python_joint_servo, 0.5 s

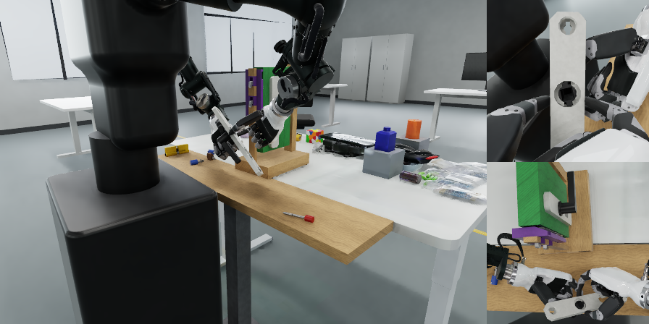R joints 51 -45 1 97 -51 17 6, 230 -76 168, -65 64 -42, 76 56 -33, 37, tips -3 107 205, -4 165 212, -13 120 143, -34 125 145, -52 130 146. L joints -70 8 38 -68 -11 -36 -12, 216 -59 160, -59 -76 27, 37 -55 -75, 23, tips 11 114 205, 12 158 210, 20 120 144, 41 126 145, 59 131 145. Camera -231 -769 348, 55 78 -30, 81 -58 -1
right.servo_j([0.888, -0.790, 0.022, 1.700, -0.889, 0.305, 0.101])
right.gripper.move(0.037)
right.move_thumb(-0.003, 0.107, 0.205)
right.move_index(-0.004, 0.165, 0.212)
right.move_middle(-0.013, 0.120, 0.143)
right.move_ring(-0.034, 0.125, 0.145)
right.move_little(-0.052, 0.130, 0.146)
left.servo_j([-1.219, 0.147, 0.660, -1.192, -0.188, -0.625, -0.213])
left.gripper.move(0.023)
left.move_thumb(0.011, 0.114, 0.205)
left.move_index(0.012, 0.158, 0.210)
left.move_middle(0.020, 0.120, 0.144)
left.move_ring(0.041, 0.126, 0.145)
left.move_little(0.059, 0.131, 0.145)

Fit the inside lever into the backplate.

right.servo_j([0.974, -0.830, 0.041, 1.940, -0.567, 0.116, -0.418])
right.gripper.move(0.000)
left.servo_j([-1.201, 0.161, 0.612, -1.193, -0.173, -0.622, -0.190])
left.gripper.move(0.000)
